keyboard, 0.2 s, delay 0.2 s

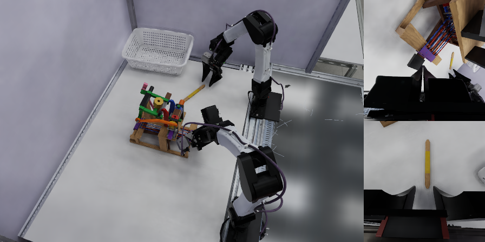R 123 1041 975, -61 50 -61, -70 2 72, 46. L 66 985 608, -47 82 32, -42 -53 74, 0. Camera 1074, -1 82 57, 100 1 0

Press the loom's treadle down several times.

R> a2 f3 s2
